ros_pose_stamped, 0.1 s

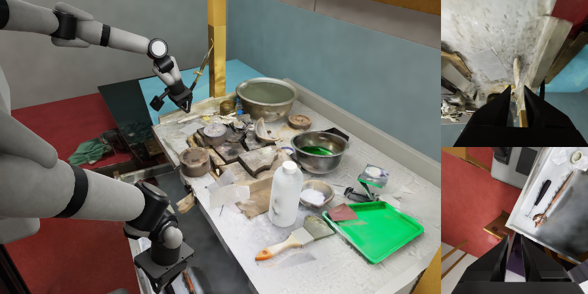R 231 -333 215, -20 -1 -98, 92 34 -19, 22. L 557 281 255, 33 9 -94, -9 99 6, 24. Camera 149 -741 839, 39 72 -57, 88 -48 0
right_pose: {position: {x: 0.2311, y: -0.3327, z: 0.2153}, orientation: {x: -0.570, y: -0.816, z: 0.062, w: 0.078}}
right_gripper: {position: 0.0222}
left_pose: {position: {x: 0.5571, y: 0.2807, z: 0.2554}, orientation: {x: -0.038, y: 0.984, z: 0.038, w: 0.168}}
left_gripper: {position: 0.0241}

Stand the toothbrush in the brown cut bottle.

right_pose: {position: {x: 0.2312, y: -0.3327, z: 0.2154}, orientation: {x: -0.569, y: -0.816, z: 0.061, w: 0.079}}
right_gripper: {position: 0.0223}
left_pose: {position: {x: 0.5570, y: 0.2808, z: 0.2550}, orientation: {x: -0.037, y: 0.984, z: 0.039, w: 0.169}}
left_gripper: {position: 0.0259}
